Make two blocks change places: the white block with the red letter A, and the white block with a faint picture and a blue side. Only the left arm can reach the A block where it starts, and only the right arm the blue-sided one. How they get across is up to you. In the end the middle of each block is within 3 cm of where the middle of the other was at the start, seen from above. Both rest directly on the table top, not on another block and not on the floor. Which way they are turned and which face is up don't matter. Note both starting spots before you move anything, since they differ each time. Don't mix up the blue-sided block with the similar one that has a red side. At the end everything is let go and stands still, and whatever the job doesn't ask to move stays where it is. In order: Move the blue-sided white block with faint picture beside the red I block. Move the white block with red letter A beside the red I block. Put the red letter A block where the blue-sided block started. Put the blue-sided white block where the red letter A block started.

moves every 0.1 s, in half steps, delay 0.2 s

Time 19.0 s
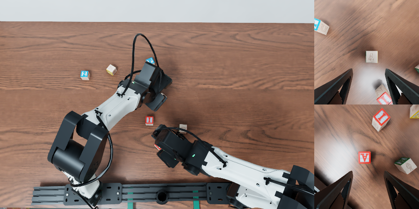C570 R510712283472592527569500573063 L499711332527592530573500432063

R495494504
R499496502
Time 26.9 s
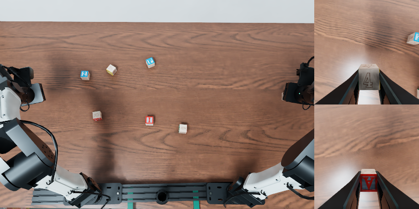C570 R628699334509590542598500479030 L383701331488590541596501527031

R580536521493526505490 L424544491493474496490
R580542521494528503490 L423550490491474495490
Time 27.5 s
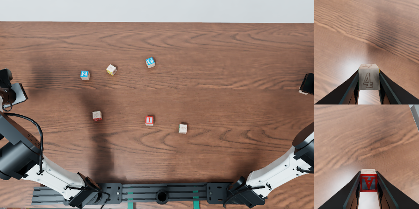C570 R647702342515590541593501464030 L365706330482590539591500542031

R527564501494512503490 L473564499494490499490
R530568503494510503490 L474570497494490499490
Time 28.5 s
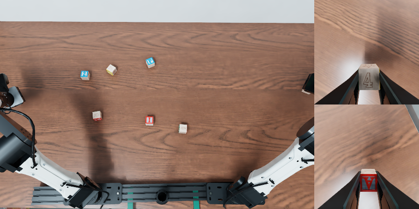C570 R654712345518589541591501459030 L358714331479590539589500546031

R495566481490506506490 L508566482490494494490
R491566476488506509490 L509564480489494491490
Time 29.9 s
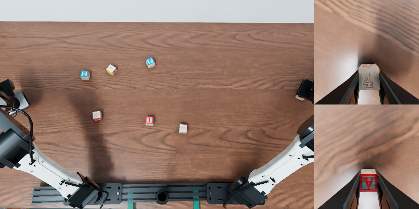C570 R653721343516592536590501457030 L359723329481592535587500549031

R501496503
R501496503
R501496503
R500496500
R502496501
R501496498500500500535 L500496500500500500533
R499496497500500500535 L501496498500500500533
R497480489500500500526 L505480491500500500526
R494462483 L509464484
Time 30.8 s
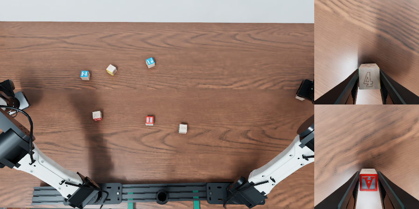C570 R653721343516592536590501457063 L359723329481592535587500549061

R490436473 L511436476
R490406473 L510404474
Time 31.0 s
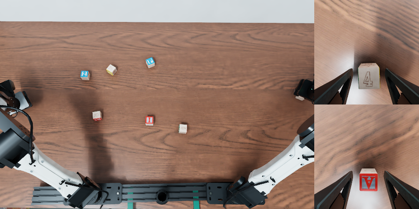C570 R652722341515593535590502457063 L360724328482593533587499549062

R493396475506500494500 L504388477507500508500
R492402477506498494500 L501394478507500508500
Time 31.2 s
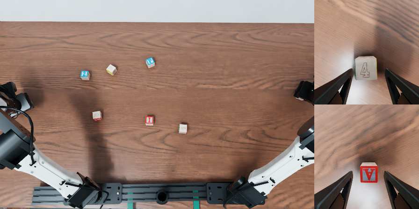C570 R651717338515593534590502456063 L363720326484594531587498549062

R494436483 L500428484506502506500
R496464491 L496456491504502505500
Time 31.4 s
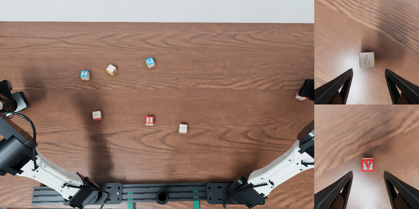C570 R651709337516592535589501455063 L363712324482593533587499550062

R496482495 L496472495
R496486495 L498474496
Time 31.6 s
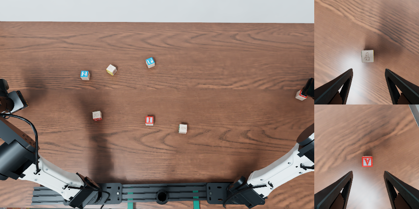C570 R651706336517592536589501455063 L363710323481593533586500550062

R496486495 L498474496
R498486499 L498474496
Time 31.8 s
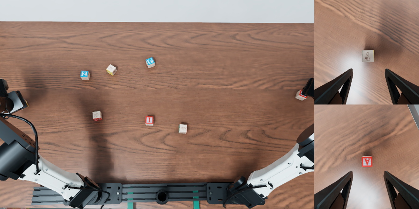C570 R651707336517592535590501456063 L363710323481593533586499550062

R500486500 L498474499
R500490500 L499480502
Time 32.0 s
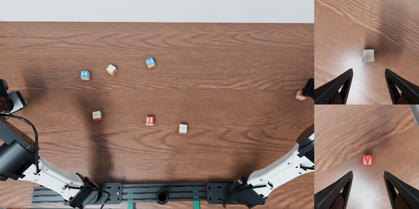C570 R651706336517592535590501456063 L363709323481593533587500550062

L501490503
hold
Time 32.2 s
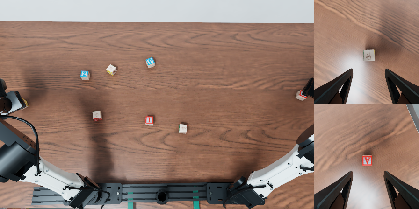C570 R651705336517592536590500456063 L363707323480592534587501550062

hold
hold
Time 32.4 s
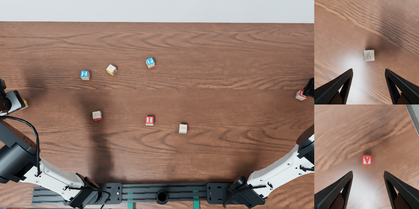C570 R651705335517592536590500456063 L363707323480592534587500549062

hold
hold
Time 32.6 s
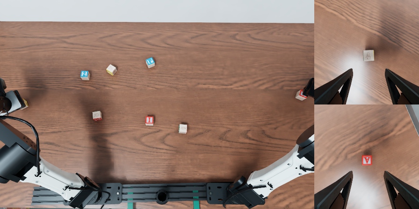C570 R651705335517592536590500456063 L363707323480592534587500549062

hold
hold
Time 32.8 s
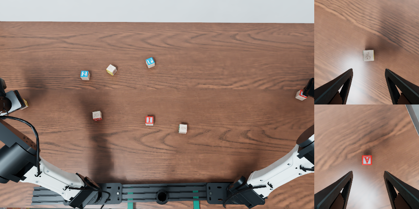C570 R651705335517592536590500456063 L363707323481592534587500549062

hold
hold
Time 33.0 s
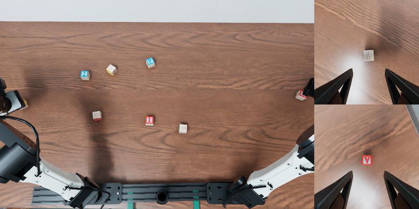C570 R651705335517592536590500457063 L363707323481592534587500549062

hold
hold
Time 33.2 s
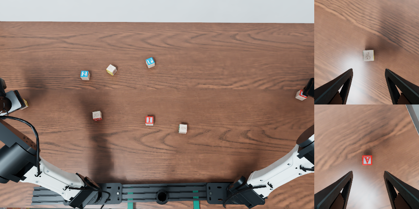C570 R651705336517592536590500457063 L363707323481592534587500549062

hold
hold
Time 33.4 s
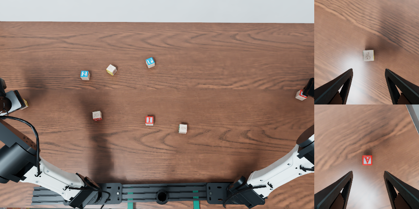C570 R650705336517592536590501457063 L363707323481592534587500549062

done
